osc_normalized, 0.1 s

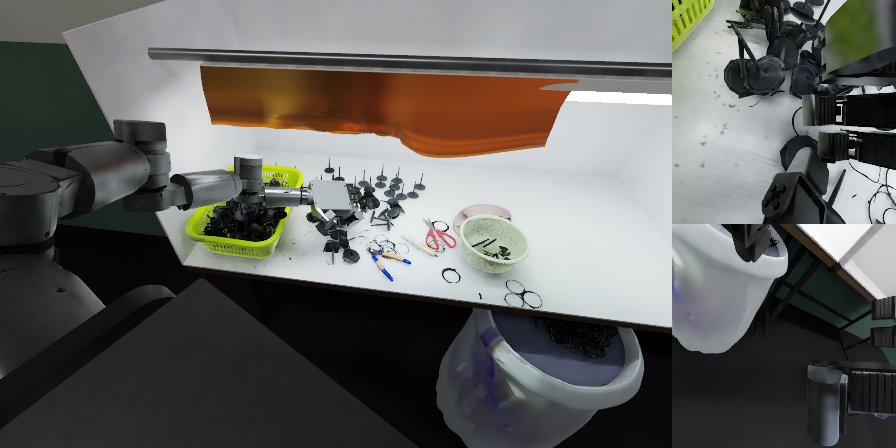R 426 -445 15, 72 19 -67, -20 98 7, 124, tips -61 -28 152, -103 -169 146, -78 -189 142, -6 -90 64. L 595 446 28, -6 13 -99, 97 -22 -9, 0, tips -57 99 109, -54 106 106, -23 104 97, -11 105 32. Base. Head 37 43. Camera 44 36 680, 58 44 -68, 60 -80 -1

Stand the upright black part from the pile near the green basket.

[0.000, 0.000, 0.000, 0.000, 0.000, 0.000, -1.00, 0.000, 0.000, 0.000, 0.000, 0.000, 0.000, 0.000, 0.000, 0.000, 0.000, 0.000, 0.000, 0.000, 0.000, 0.000, 0.000, 0.000, 0.000, 1.00, 0.000, 0.004, -0.006, 0.000, 0.000, 0.000, 0.000, 0.000, 0.000, 0.000, 0.000, 0.000, 0.000, 0.000, 0.000, 0.000, 0.000]
